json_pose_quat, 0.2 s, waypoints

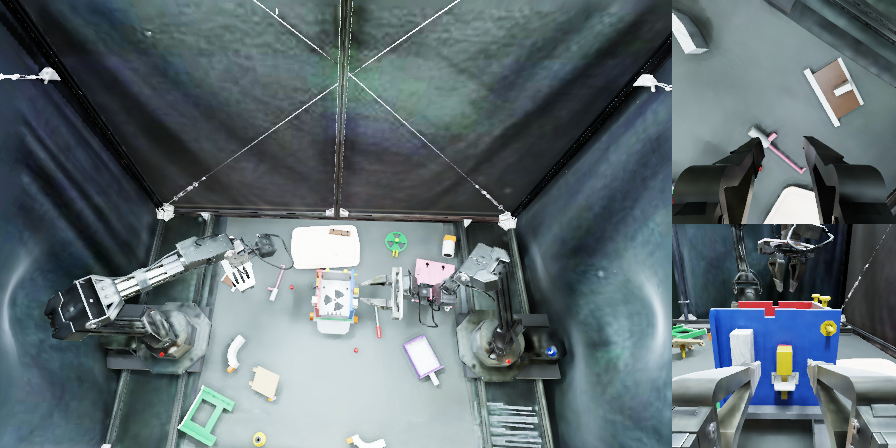R 132 -86 106, 2 100 3, 100 -2 1, 39. L 147 269 169, 0 0 -100, 86 50 0, 30. Camera -212 12 1254, 44 -1 -90, 2 -100 2
{"right": {"position": [0.132, -0.086, 0.106], "rotation": [0.499, -0.497, -0.489, -0.515], "gripper": 0.039}, "left": {"position": [0.147, 0.269, 0.169], "rotation": [0.001, 0.498, 0.867, 0.001], "gripper": 0.030}}

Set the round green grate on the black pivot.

{"right": {"position": [0.145, -0.107, 0.102], "rotation": [0.478, -0.566, -0.472, -0.478], "gripper": 0.040}, "left": {"position": [0.146, 0.269, 0.169], "rotation": [0.000, 0.498, 0.867, 0.001], "gripper": 0.031}}
